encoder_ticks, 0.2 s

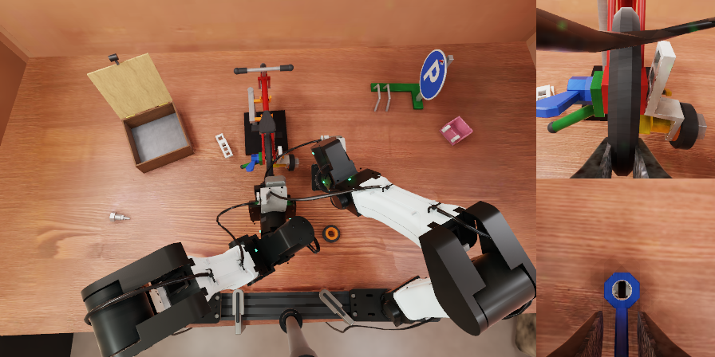R joints 28 97 43 -9 13 22, 334 -117 28, 51 2 -86, 3 -100 0, 23. L joints -63 96 28 35 -60 -30, 281 30 111, 96 5 -26, 5 -100 0, 15. Camera 60 23 786, 32 2 -95, -1 -100 -2
2370,3151,2541,1951,2193,2304,23,1337,3146,2364,2448,1360,1702,15

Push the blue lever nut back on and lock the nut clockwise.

2369,3152,2534,1950,2189,2303,22,1337,3146,2364,2448,1360,1702,8
